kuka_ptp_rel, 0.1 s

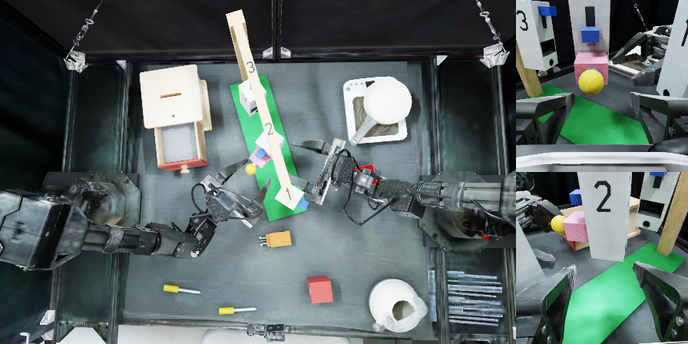R joints -10 8 55 14 -58 -6, 116 -33 136, 36 92 -13, 93 -36 0, 63. L joints -16 14 42 -75 -70 35, 84 47 134, 75 -64 -17, -65 -76 -3, 64. Camera 3 2 851, 11 5 -99, 1 -100 -5

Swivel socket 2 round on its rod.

R: PTP_REL {A1 0.01, A2 0.20, A3 -0.23, A4 0.03, A5 0.07, A6 -0.02}
R: GRIP(63.5)
L: PTP_REL {A1 -1.26, A2 -1.77, A3 2.75, A4 0.61, A5 0.06, A6 -1.03}
L: GRIP(63.9)
